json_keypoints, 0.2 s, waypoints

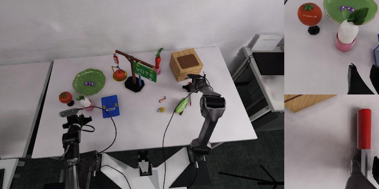R 427 -371 18, 33 -6 -94, -20 -98 -1, 23. L 208 342 204, 73 17 -66, 22 -98 -2, 23. Camera -148 1 1034, 49 -1 -87, -7 -100 -3
{"right": {"points": [386.4, -363.5, 130.8, 430.8, -349.6, 18.1, 422.3, -391.9, 17.8]}, "left": {"points": [120.5, 321.0, 283.6, 212.6, 321.1, 203.9, 203.3, 362.8, 204.6]}}

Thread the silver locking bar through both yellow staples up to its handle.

{"right": {"points": [388.2, -363.6, 126.4, 432.8, -349.8, 13.8, 424.4, -391.7, 13.5]}, "left": {"points": [120.5, 321.0, 283.7, 212.8, 320.5, 203.9, 203.2, 363.2, 204.6]}}
